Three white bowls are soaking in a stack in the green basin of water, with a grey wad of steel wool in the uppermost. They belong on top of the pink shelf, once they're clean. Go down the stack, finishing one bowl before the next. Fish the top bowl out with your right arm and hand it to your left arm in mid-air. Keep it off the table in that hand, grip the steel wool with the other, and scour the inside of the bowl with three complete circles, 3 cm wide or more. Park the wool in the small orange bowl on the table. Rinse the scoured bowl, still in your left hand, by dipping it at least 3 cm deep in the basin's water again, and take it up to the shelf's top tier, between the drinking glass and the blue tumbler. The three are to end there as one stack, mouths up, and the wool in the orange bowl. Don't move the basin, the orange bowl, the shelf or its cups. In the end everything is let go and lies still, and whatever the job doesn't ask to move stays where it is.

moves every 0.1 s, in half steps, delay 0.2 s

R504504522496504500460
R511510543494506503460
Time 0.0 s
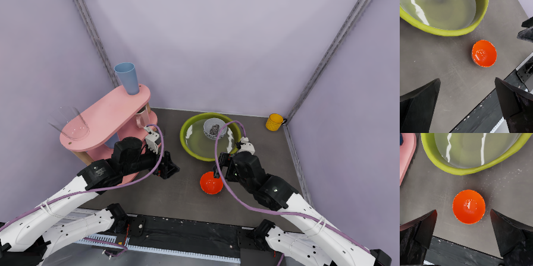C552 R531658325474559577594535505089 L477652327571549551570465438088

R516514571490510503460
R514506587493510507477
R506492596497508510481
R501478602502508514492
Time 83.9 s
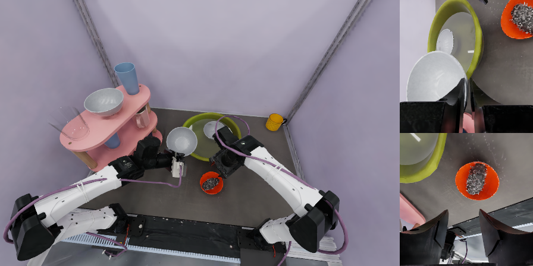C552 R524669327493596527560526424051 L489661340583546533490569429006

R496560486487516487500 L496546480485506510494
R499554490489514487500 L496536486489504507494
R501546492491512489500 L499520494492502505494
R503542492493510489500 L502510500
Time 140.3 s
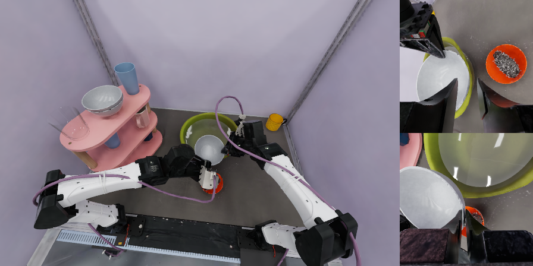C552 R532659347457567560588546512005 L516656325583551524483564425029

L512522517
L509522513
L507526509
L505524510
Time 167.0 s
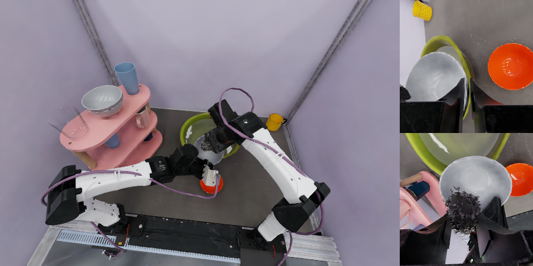C552 R517643344491588547550545426036 L519663330583551524483564425007

R502528496487502493490
R500526498489502493490
R498522500491502495490
R498510500
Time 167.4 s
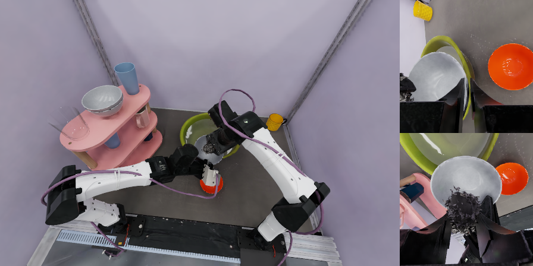C552 R519644341495590543551540423036 L519663330583550524483564425007

hold
R500494500
R500492502
R500492502
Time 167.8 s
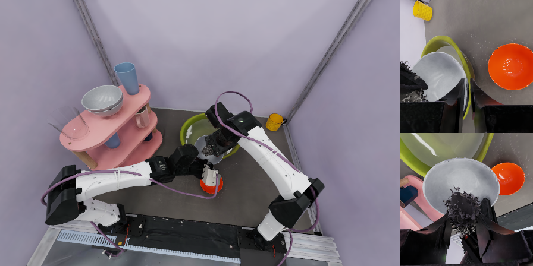C552 R519647341497592540551535422036 L519663330583550524483564425007

R500492502
R500494502
hold
hold
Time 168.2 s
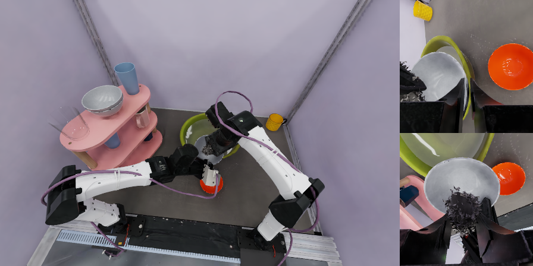C552 R518647341497592540551536422036 L519663330583550524483564425007

R524498499
R546498499498502500490
R572500494496502498490 L500504514
R593504488494500499490 L501506526498500500494
R596508477490496499490 L506508536496500500494
R584518457490494501490 L510512553494502501494
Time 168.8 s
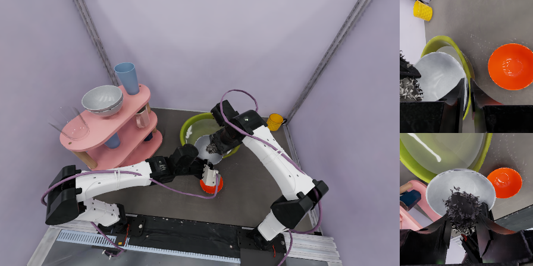C552 R525646343499591541548536420036 L519663330583550524483564425007

R570528442488492501490 L517512565492504501494
R557536431488490501490 L523504566494506499494
R539538429492492503490 L523496566494506497494
R526546427492492505490 L525494562494508497494
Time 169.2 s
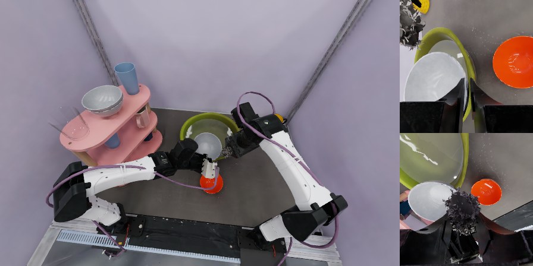C552 R540648338502593537546532417036 L518667338581553525484561422007

R514552424492494505490 L525496560494510497494
R505558431492496505490 L521502562492510499494
R497564436492498505490 L519508560490510501494
R489570439492500505490 L516510559490510501494
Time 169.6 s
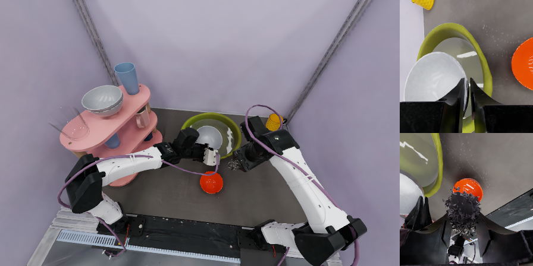C552 R546654326502594533547528416036 L520667350582552524486559420007

R469574455490504505490 L516514559488510501494
R453576473490506505490 L514514557488510503494
R444576488490510503490 L514514555488510503494
R437576509488512501490 L514514553488510503494
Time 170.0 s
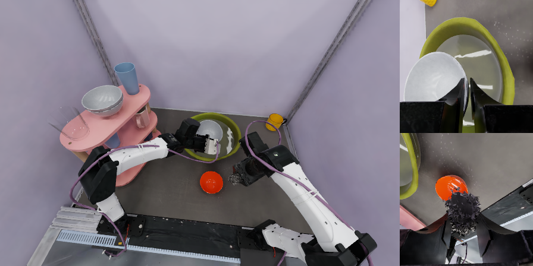C552 R545663315502596528548524416036 L522668361583552522487556418007

R432572524488514501490 L512516553486510502494
R429568534488514501490 L512518551486510502494
R428564540490514501490 L509518545486508502494
R426558544492514501490 L508516535486508504494
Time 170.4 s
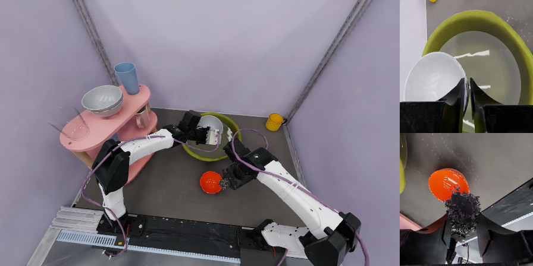C552 R535673315503598522546518413036 L524670372583552521487554417007

R431546546494512503490 L507514525486510504494
R444550540498510504490 L507508509488510503494
R461558530501508506490 L504508498490510501494
R478566517500506504490 L501508488492510501494
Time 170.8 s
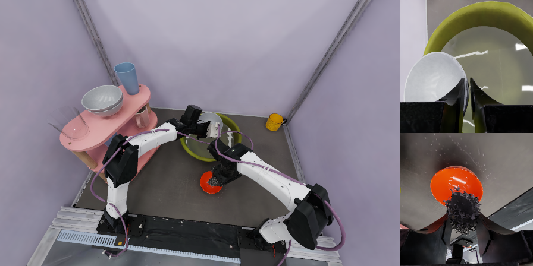C552 R525682321506599516543512410036 L525671380582553519487551415007

R486576504 L503508488492510501494
R495566494 L503508490492508501494
R497562494 L501506490492508501494
R498554496 L501506492494506501494
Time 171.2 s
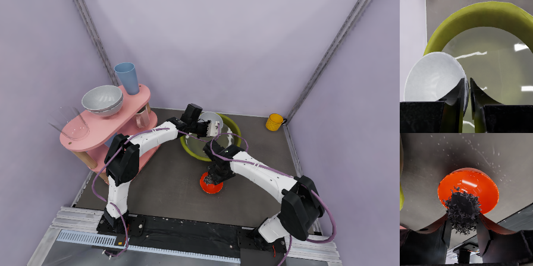C552 R522689324504598517540514410036 L525671380583553518486550415007

R499556494 L502504496496504500494
R501550492
R503546490
R503542490
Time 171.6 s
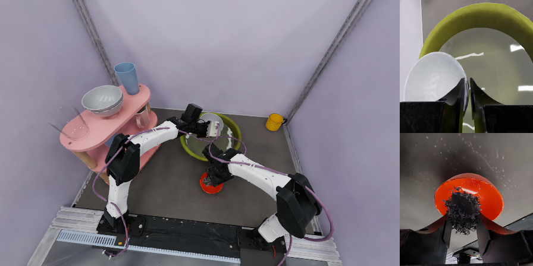C552 R521694325504598518540515410036 L525672379583554514483548414007

R505544487
R505544487494500499490
R505544487494500499490
R507542487494500499490
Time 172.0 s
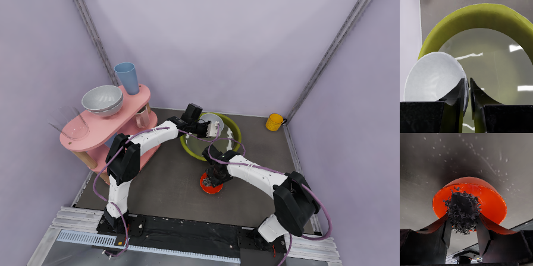C552 R521697325503598518540516410036 L525672379583554513483547413007

R507536487494500499490
R506530485494500499490
R506526485494500497490
R508526483494500497490
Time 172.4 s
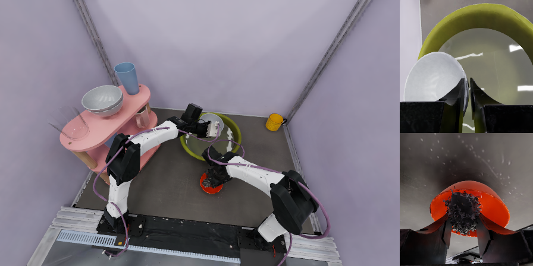C552 R520700325503598519540516410036 L525672379583554513483547413007

R510526483492500497490
R510526483492500497490
R508522485494500497490
R505514489
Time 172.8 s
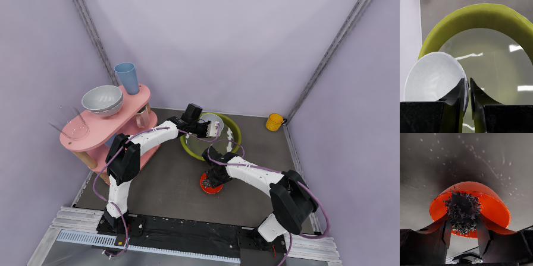C552 R521701325503598518540516410036 L525672379583554513483547413007

R499504494
hold
hold
hold
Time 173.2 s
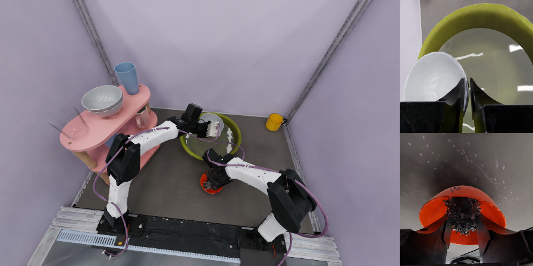C552 R522703324505599516540513409036 L525672379583554513483547413007

R498498498498500502516
R498498498498500502516
R498498498498500502516
hold
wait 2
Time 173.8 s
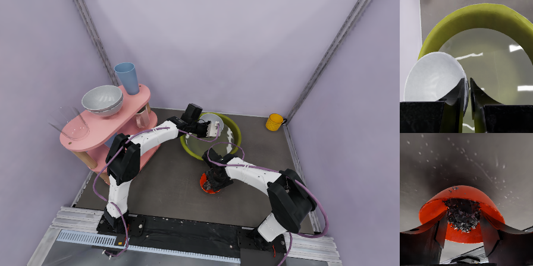C552 R521703323504599516540513409051 L525672379583554513483547413007

hold
R502484502 L500516500
R502468500 L500532500
R500450502 L498550500
R498432504 L495572494
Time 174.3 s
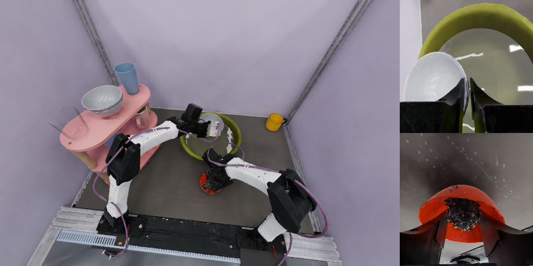C552 R521703323504599515540512409051 L525672379583554514483548414007

R497410506 L493584491494500505494
R500404502 L493582493494500505494
R502410498 L495570494
R507422493 L495564494
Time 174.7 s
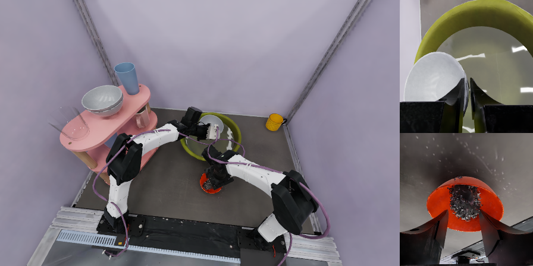C552 R521696324504599515540513409051 L525677379584553514484549414007

R509436491 L495560492
R509444491 L493558493
R505452493 L493556491
R504462496 L493554491
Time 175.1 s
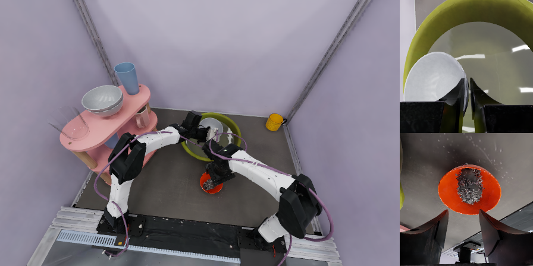C552 R521687324503599515540513409051 L526683379584553514484549414007

R504470498 L493552491
R502474498 L493552491
R500474500 L491554489494500505494
R500474502 L491554487494500505494
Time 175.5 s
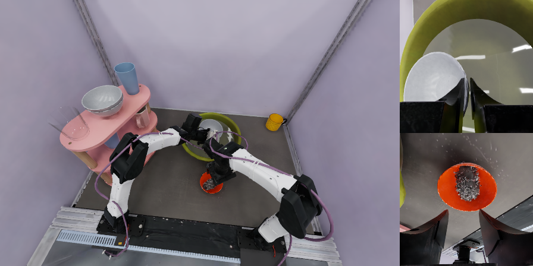C552 R521685324505599514540511409051 L526686379584552515484550415007

R498476502506500501500 L491550487494500505494
R498484502 L491544487494500505494
R500496500 L491538489494500505494
L491536489494500505494
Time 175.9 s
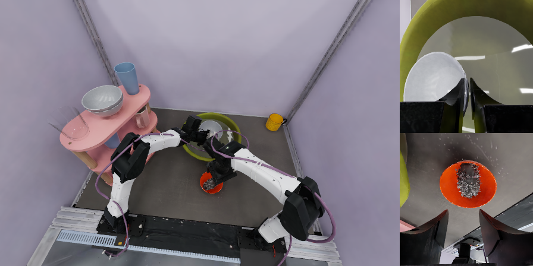C552 R521682324503599516540513409051 L526689379584552515484550415007

R502504502 L491536487494500505494
R502504502 L491534489494500505494
R502504502 L493524491496500504494
R502504502 L498510496
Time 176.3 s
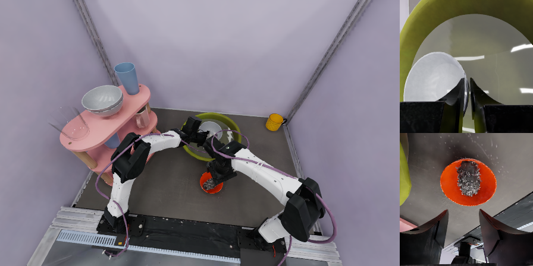C552 R521681323503599516540514409051 L525691379584553514484549414007

R502504502
R502504502 L502494502
R500504502 L500494502
L502494502
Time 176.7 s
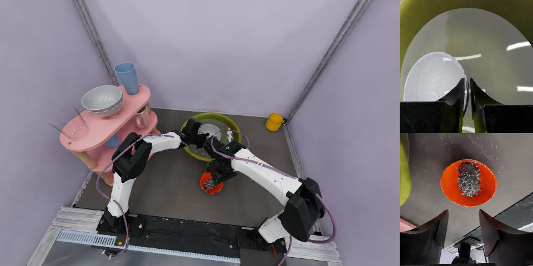C552 R521681324504599517540514409051 L524694378583555513483547413007

L502494502
L500494500
L500494500
L500494502
L500494500
L500494500
L504478504
L507462507
L507438507
L507416509
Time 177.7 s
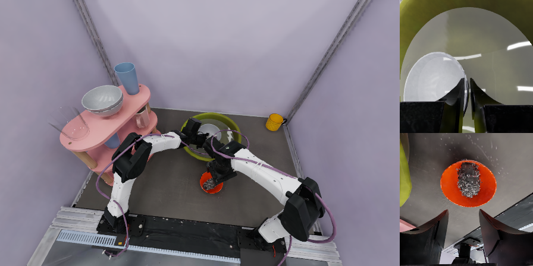C552 R521682324504599517540513409051 L524694378583555514483547413007

L505400508
L500394504
L496370498
L492346497
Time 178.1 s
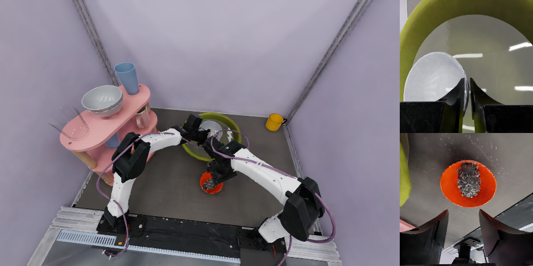C552 R521682324504599516540513409051 L526688380582555514483547413007

L462328488504488496494
L462360486506488495494
L435368475503478494494
L418384471501466492494
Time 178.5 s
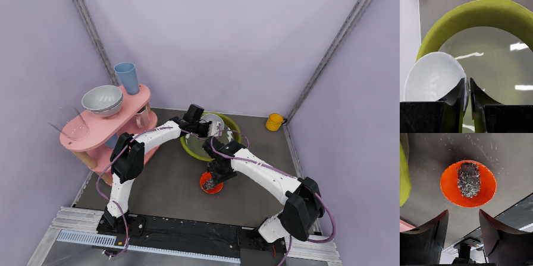C552 R521682324504599516540513409051 L526672381583554515484548414007

L399400463495456494494
L395400457495448492494
L401388461501444488494
L405390458502442486494
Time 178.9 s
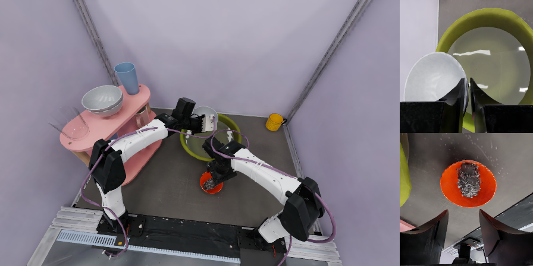C552 R521682324504599516540513409051 L516655376582551528497552414007

L409398458500440486494
L417408455499440488494
L420418452497440488494
L416428453497438490494
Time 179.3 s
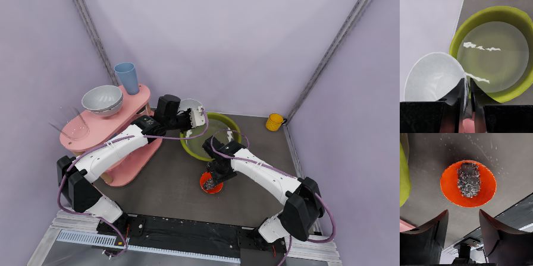C552 R521682324504599516540513409051 L502637370575543550522555419007

L410432453497436490494
L407428456497436490494
L407422456499434488494
L407410458503434488494
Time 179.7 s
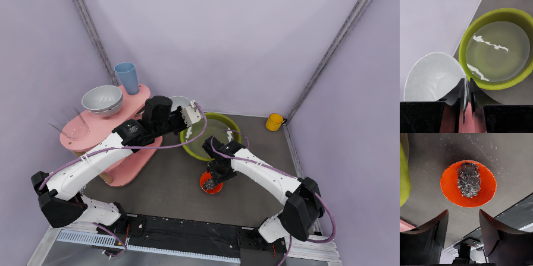C552 R521682324504599516540513409051 L493625362563539567543554428007

L405404456504432485494
L400404453504432485494
L394410453503430488494
L392420451503430490494
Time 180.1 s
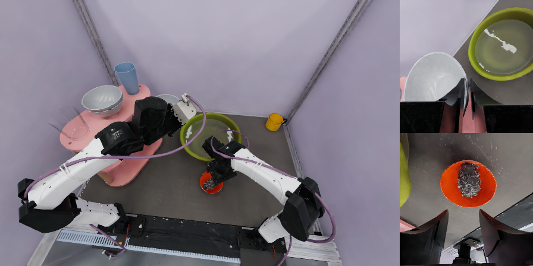C552 R521682324504599516540513409051 L485612354548534581562552442007

L392430453501428494494
L410460466498436502494
L427486476495444509494
L447516490494460517494
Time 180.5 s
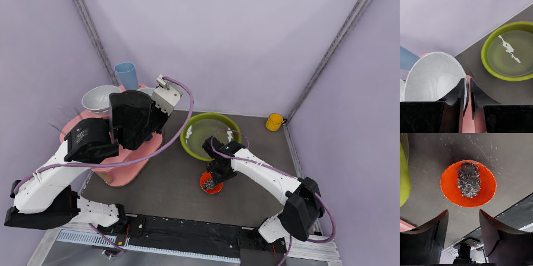C552 R521682324504599516540513409051 L474594346530525592581544462007

L459526494494472519494
L468526498496480519494
L474520499498484516494
L480516500498486514494
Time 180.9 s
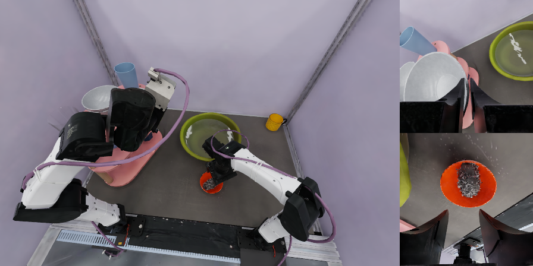C552 R521682324504599516540513409051 L469591344516526595586543473007

L482516500498488514494
L484514502500490514494
L488510499499492510494
L490506499499494508494
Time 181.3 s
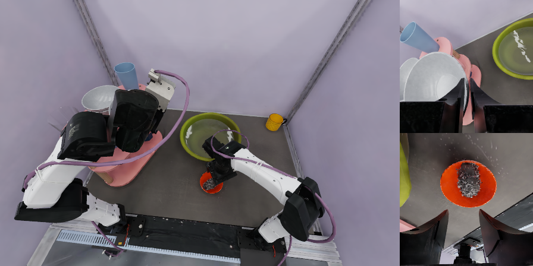C552 R521682324504599516540513409051 L468593344512527595586545476007

L494506501499498506494
hold
hold
hold
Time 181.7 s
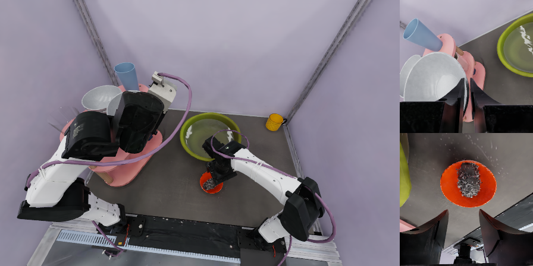C552 R521682324504599516540513409051 L467594344508528596585548479007

hold
L487486507
L475472515504502502494
L453450531506504501494
L434434543506506501494
L427434550506508499494
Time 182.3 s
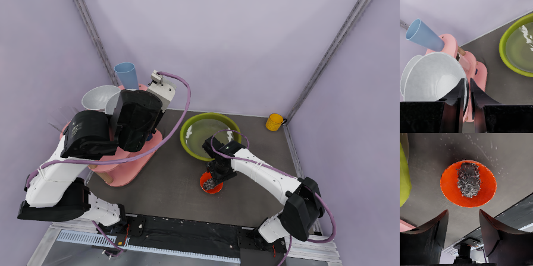C552 R521682324504599516540513409051 L464593345507528596584550480007

L433444550506510497494
L462470542502514502494
L471484543502518500494
L471482545504518496494
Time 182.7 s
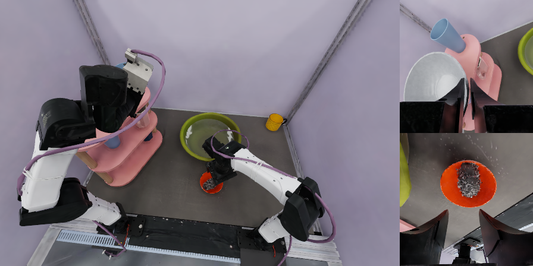C552 R521682324504599516540513409051 L449585353500526596585552486007

L474480541505516491494
L470480541507514491494
L473480545507516491494
L480476542509516491494
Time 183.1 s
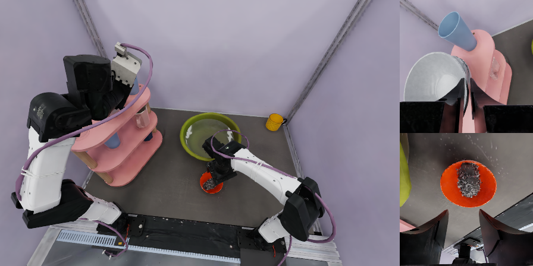C552 R521682324504599516540513409051 L439586360497530595584553486007

L475484545505514489494
L487490546503516490494
L499488542503518490494
L510502533495516489494
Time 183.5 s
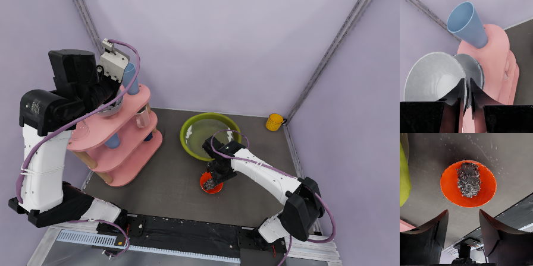C552 R521682324504599516540513409051 L430587365495533594585552486007

L524512519491518487494
L525512509489516487494
L521516506491512487494
L519512504494510487494
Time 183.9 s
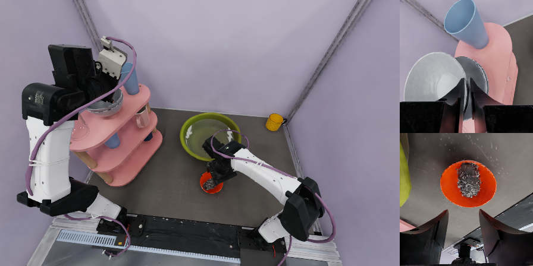C552 R521682324504599516540513409051 L428591369498539592585549481007

L519510504496508486494
L519508504498508486494
L519508506499508488494
L517510508501508488494
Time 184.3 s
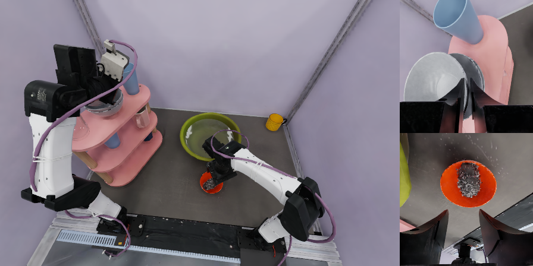C552 R521682324504599516540513409051 L428594369499545589586546477007

L517510506501508488494
L515500504505506487494
L514482502511506487494
L512478501511506487494
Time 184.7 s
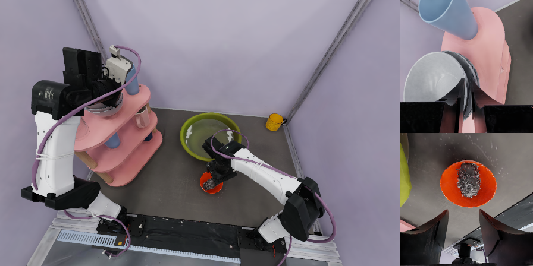C552 R521682324504599516540513409051 L429599369500551586585545474007

L512478501511506487494
L512478501511506487494
L512478501511504487494
L510480501511504489494
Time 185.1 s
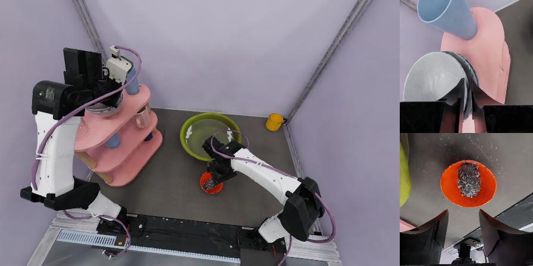C552 R521682324504599516540513409051 L429599369500550586586544474007

L510482503509504491494
L507484505508502495494
L505488508506502497494
L503492508
